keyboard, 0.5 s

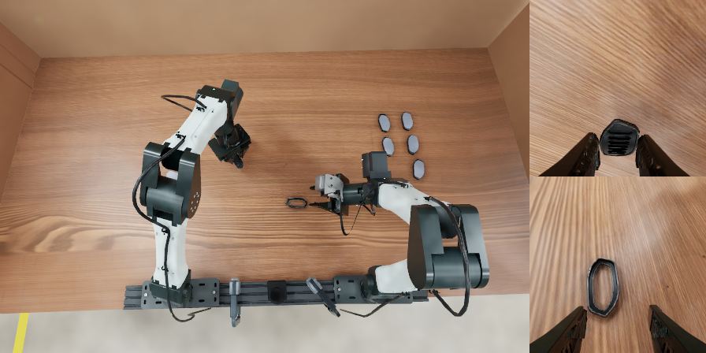R 107 858 230, -84 54 10, 11 -1 99, 45. L -116 852 348, 10 98 -18, 82 2 57, 22. Camera 903, -4 95 32, 100 4 0

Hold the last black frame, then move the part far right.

R> a1 f5 s1 q1 x1 L> r1 x4
